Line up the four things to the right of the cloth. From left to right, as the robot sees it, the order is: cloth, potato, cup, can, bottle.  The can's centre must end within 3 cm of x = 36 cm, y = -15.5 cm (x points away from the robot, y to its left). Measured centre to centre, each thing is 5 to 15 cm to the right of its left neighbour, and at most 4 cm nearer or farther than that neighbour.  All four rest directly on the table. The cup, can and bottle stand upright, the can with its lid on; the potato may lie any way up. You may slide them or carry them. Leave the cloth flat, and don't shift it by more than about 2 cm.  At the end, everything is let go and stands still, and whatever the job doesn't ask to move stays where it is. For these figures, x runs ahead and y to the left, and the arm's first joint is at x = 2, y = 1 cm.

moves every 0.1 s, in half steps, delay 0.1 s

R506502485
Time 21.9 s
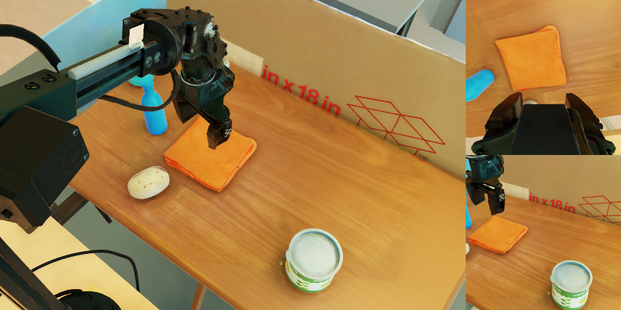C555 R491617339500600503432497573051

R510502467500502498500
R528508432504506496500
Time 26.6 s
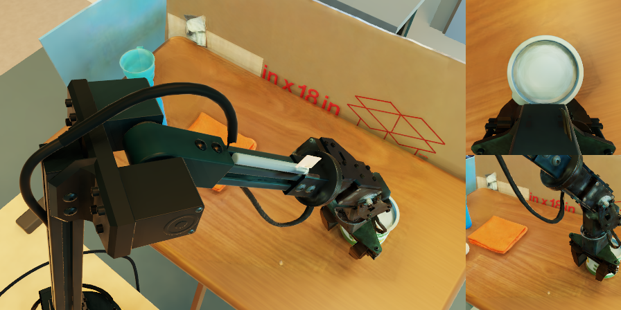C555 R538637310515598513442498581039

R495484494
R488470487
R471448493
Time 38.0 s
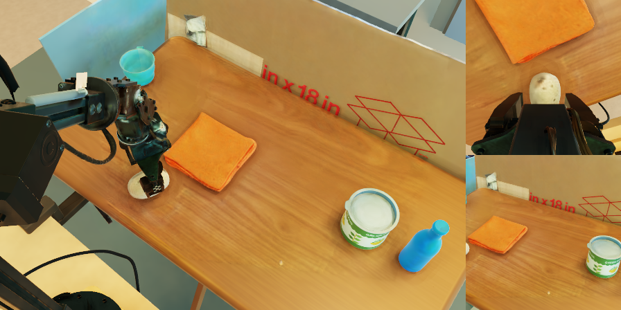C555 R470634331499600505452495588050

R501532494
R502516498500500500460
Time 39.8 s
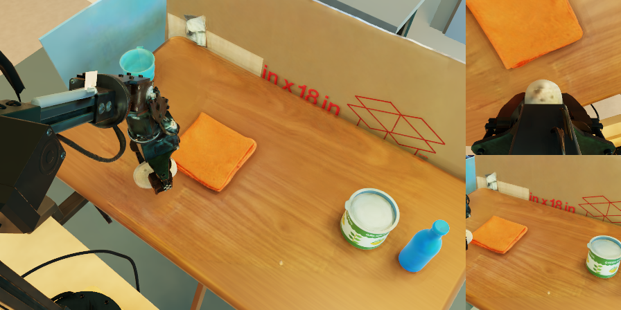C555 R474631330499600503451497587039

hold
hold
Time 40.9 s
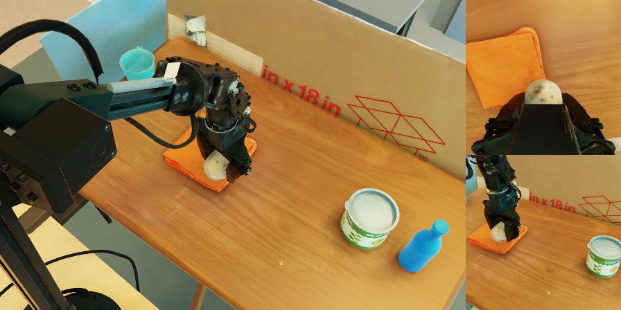C555 R500631333501600505429497571039

R570536500498490502490
R542552497498496502490
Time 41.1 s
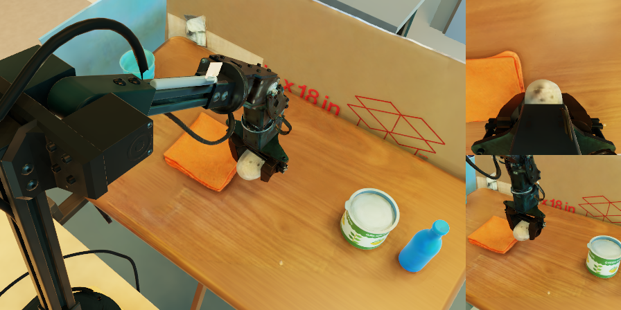C555 R510632334501600504425498566039

R514548496
R504536498
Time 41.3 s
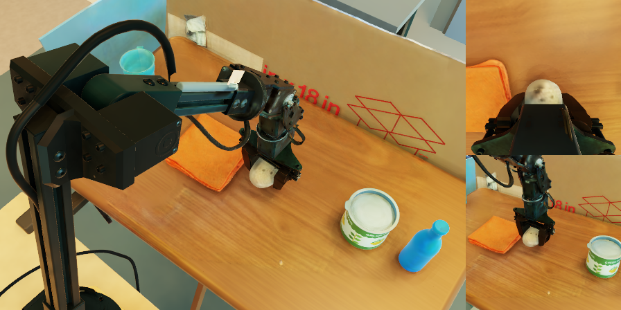C555 R513637333500600503423498564039

R500520500498502500514
R498512498498502500512
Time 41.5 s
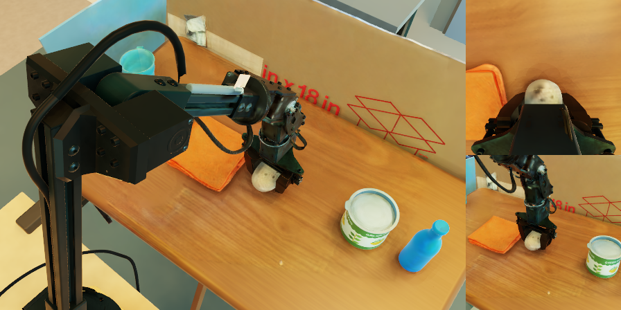C555 R514639333500600503423498564039

R498506498500500500511
R498506500
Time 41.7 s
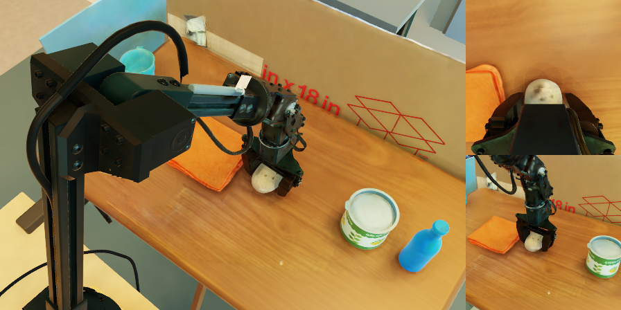C555 R514640333500600502423498564049

R498506500
R498506500
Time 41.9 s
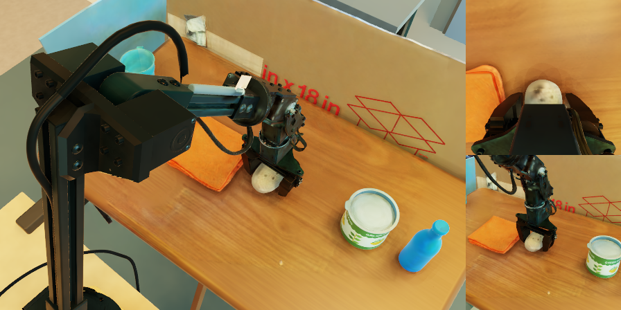C555 R514640334500600503423498564050

R498504498
R498504498
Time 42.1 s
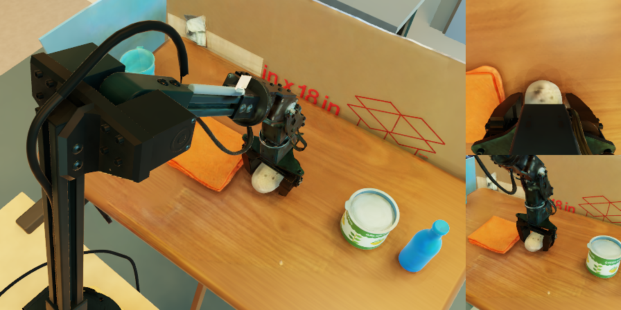C555 R514640334501600503423498564050

hold
hold
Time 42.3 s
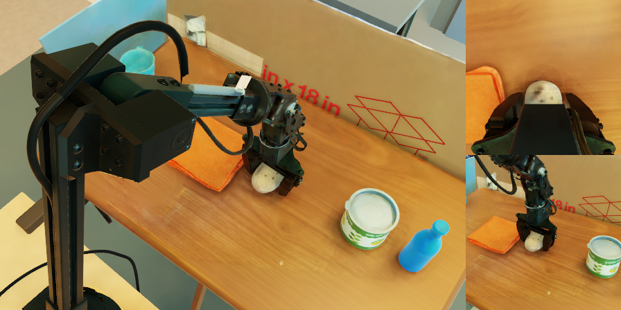C555 R514640334501600503423498564050

hold
R498484500
R500466500
R497440506
R491418513502502500500
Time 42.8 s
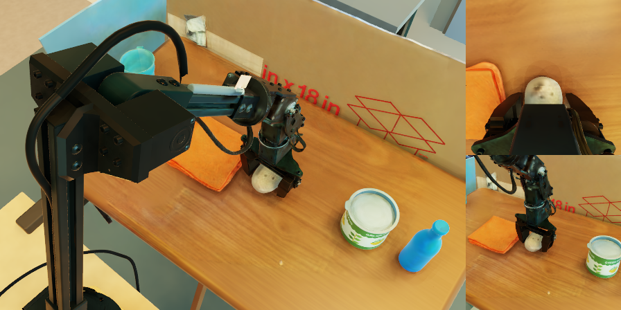C555 R513638333498600501423498564050

R469434542506506499500
R445464561508510499500
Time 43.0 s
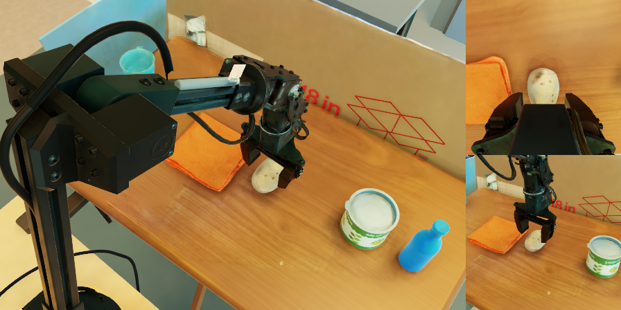C555 R513631333499600501425498567050

R411486585506508503492
R392494597507508505492
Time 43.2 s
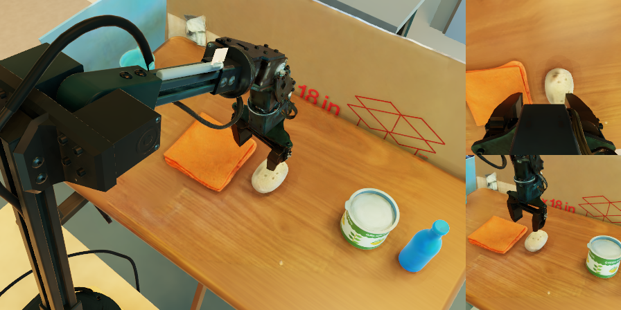C555 R508628340499600504430497571049

R387496604509508505490
R385504600507508505495
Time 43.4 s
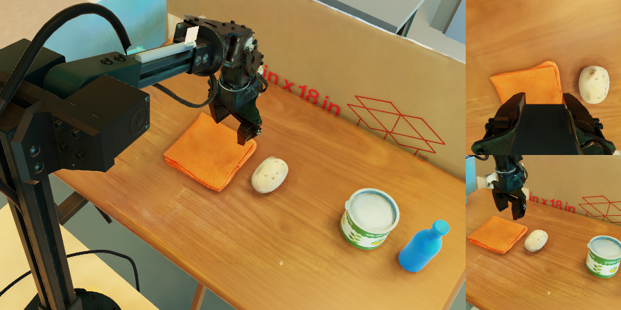C555 R498627349498600508434493575042

R384506598507508505492
R384504596507508505495
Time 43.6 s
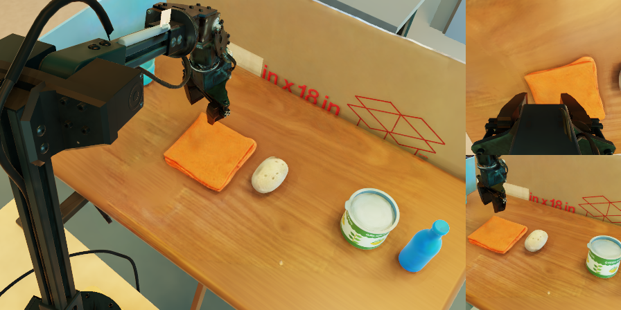C555 R488628359497599510439490578038

R388504593505508507493
R391504587505508507495
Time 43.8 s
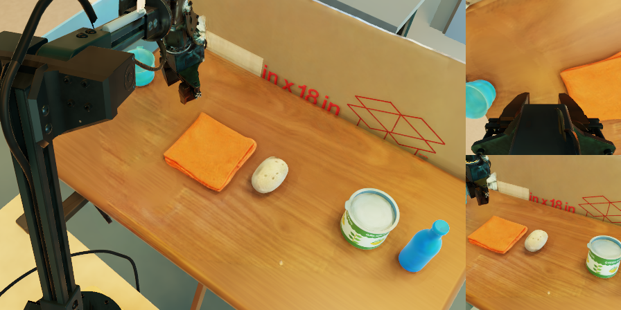C555 R478628368496599514443487581033

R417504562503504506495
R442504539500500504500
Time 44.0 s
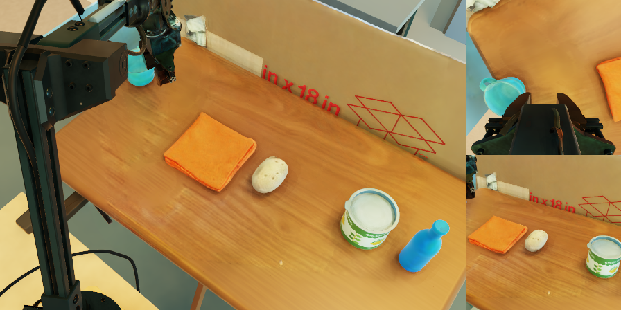C555 R469628376494599516447484583030

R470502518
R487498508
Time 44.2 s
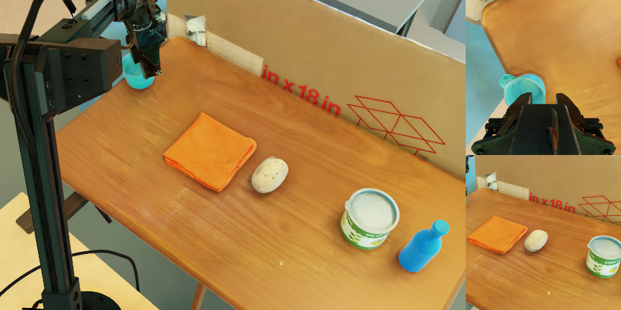C555 R465629380493599516447483583028

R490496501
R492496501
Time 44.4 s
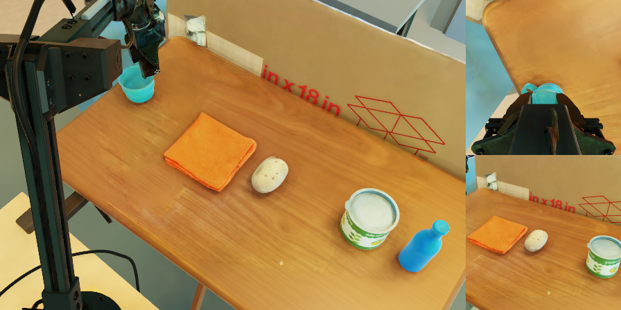C555 R465629380493599516447483583028

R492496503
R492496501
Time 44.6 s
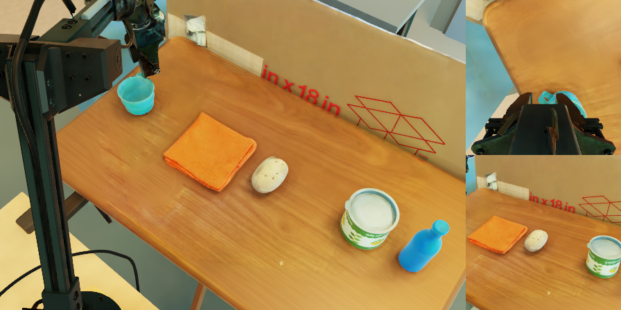C555 R465629380493599516447483583028

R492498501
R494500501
